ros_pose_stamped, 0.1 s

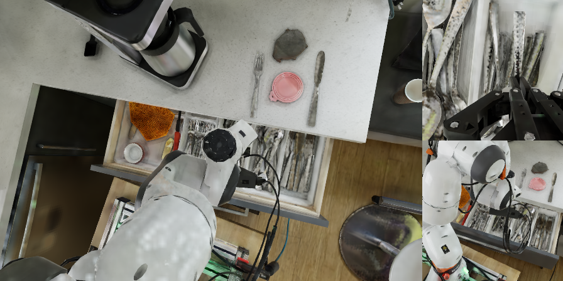R 382 -82 -86, -1 0 -100, -27 96 0, 6. Camera 384 -153 753, 1 18 -98, 33 -93 -16
pose: {position: {x: 0.3822, y: -0.0818, z: -0.0863}, orientation: {x: 0.138, y: -0.990, z: 0.001, w: 0.005}}
gripper: {position: 0.0063}

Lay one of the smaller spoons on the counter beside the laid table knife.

pose: {position: {x: 0.3819, y: -0.0824, z: -0.0822}, orientation: {x: 0.127, y: -0.992, z: 0.001, w: 0.013}}
gripper: {position: 0.0000}
